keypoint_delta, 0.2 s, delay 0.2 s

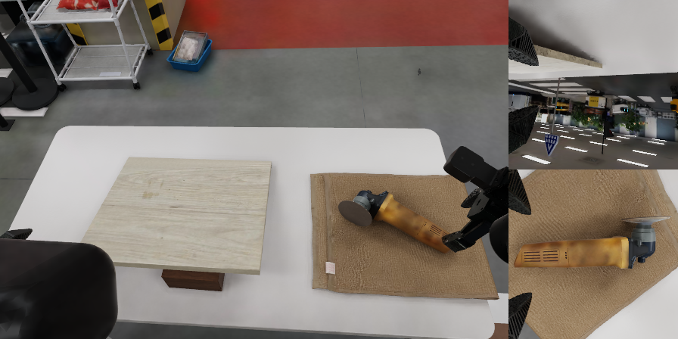R 377 763 394, -17 95 27, 63 -11 77, 88. L -528 730 374, 45 21 87, 2 -98 22, 50. Camera 886, -5 80 59, 100 7 0

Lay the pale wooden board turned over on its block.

done
